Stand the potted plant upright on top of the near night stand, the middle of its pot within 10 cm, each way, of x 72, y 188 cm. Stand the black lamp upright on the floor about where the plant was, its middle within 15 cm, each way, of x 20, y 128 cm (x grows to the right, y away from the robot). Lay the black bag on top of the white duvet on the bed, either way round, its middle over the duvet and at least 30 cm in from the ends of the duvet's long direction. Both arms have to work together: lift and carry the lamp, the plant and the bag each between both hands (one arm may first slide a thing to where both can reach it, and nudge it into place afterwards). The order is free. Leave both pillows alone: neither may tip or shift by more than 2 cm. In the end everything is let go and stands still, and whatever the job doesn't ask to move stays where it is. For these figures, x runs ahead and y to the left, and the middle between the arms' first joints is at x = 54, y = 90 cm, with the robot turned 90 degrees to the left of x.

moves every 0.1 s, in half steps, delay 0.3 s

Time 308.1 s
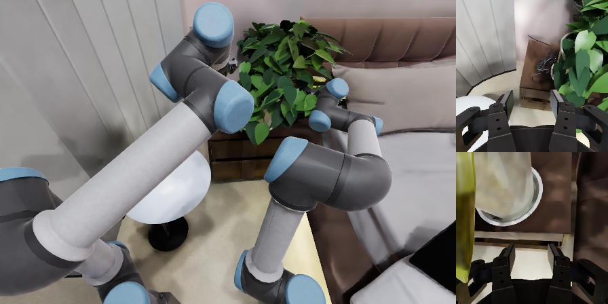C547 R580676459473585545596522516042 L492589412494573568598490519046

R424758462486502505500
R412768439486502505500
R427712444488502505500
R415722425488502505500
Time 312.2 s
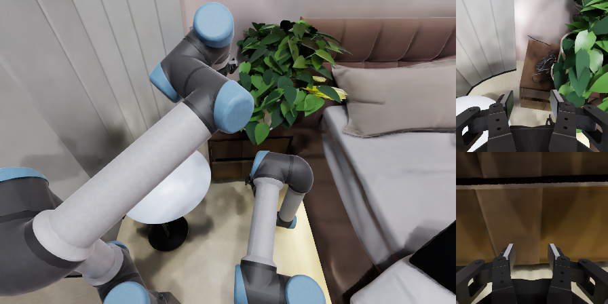C547 R543772451495538592600501506042 L492589412494573568598490519046

hold
hold
hold
hold
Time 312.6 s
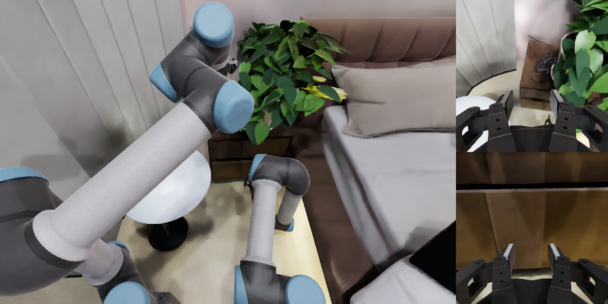C547 R542771449495532595600500505042 L492589412494573568598490519046

hold
hold
hold
hold
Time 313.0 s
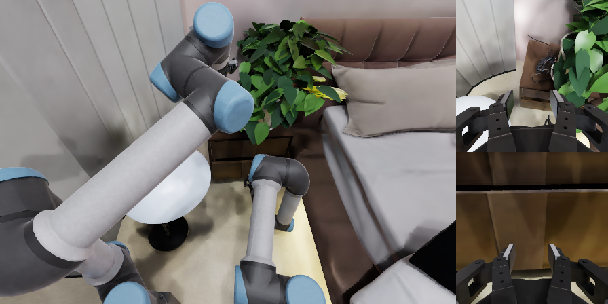C547 R542771450495531595600500505042 L492589412494573568598490519046

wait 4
R500500502
R500500504
R501500506
R501500506
R499498508
R499498508
R499498508
R499498510
R497498508
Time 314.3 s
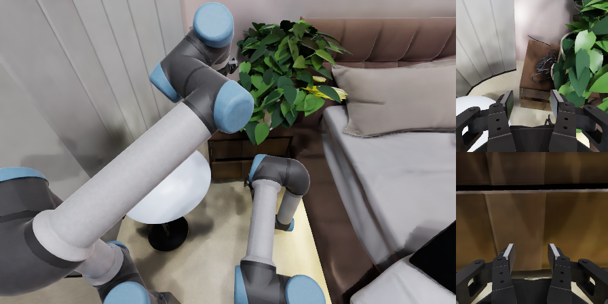C547 R542771450495531595600500505042 L492589412494573568598490519046

R497498508
R497498508
R497498508
R495498508
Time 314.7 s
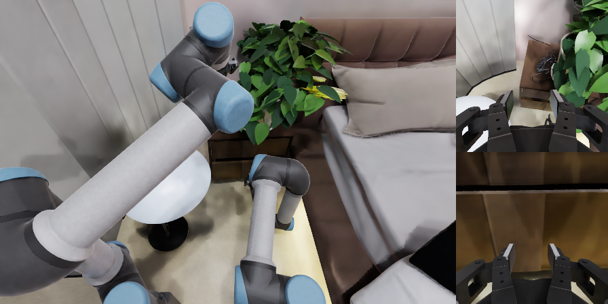C547 R543771451495531595600500505042 L492589412494573568598490519046

R495498508
R495498508
R495498508
R495498508
